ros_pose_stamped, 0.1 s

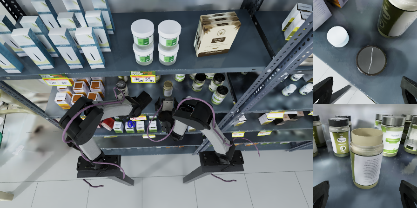R 331 -52 57, 99 -8 -9, -8 -100 2, 82. L 292 184 57, 54 39 -75, 58 -82 -1, 82. Camera -158 25 905, 48 -2 -88, -4 -100 0
right_pose: {position: {x: 0.3311, y: -0.0524, z: 0.0575}, orientation: {x: 0.738, y: -0.022, z: 0.673, w: 0.036}}
right_gripper: {position: 0.0818}
left_pose: {position: {x: 0.2917, y: 0.1837, z: 0.0572}, orientation: {x: -0.891, y: -0.280, z: -0.338, w: 0.113}}
left_gripper: {position: 0.0816}

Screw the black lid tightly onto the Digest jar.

right_pose: {position: {x: 0.3391, y: -0.0532, z: 0.0552}, orientation: {x: 0.738, y: -0.021, z: 0.673, w: 0.036}}
right_gripper: {position: 0.0817}
left_pose: {position: {x: 0.2976, y: 0.1859, z: 0.0492}, orientation: {x: -0.892, y: -0.279, z: -0.336, w: 0.115}}
left_gripper: {position: 0.0822}
